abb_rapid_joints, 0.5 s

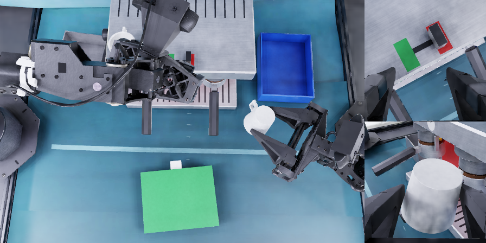R joints 37 -8 67 71 -76 -27, 0 -148 192, 49 87 -4, 87 -50 -4, 47. L joints -3 4 0 34 73 -72, 87 31 255, 51 -28 -81, -46 -89 2, 44. Camera -173 -2 801, 27 1 -96, 2 -100 -1
T_ROB_R: MoveAbsJ [37.3,-8.0,66.7,71.3,-75.8,-27.2], vmax, fine, tool0;
T_ROB_R: g_MoveTo 46.9;
T_ROB_L: MoveAbsJ [-3.1,3.8,-0.4,33.5,72.6,-72.2], vmax, fine, tool0;
T_ROB_L: g_MoveTo 44.4;

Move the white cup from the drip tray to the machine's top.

T_ROB_R: MoveAbsJ [27.9,-23.5,55.4,74.9,-62.0,-55.7], vmax, fine, tool0;
T_ROB_R: g_MoveTo 1.1;
T_ROB_L: MoveAbsJ [-3.9,3.8,-0.3,33.8,72.9,-73.1], vmax, fine, tool0;
T_ROB_L: g_MoveTo 45.3;
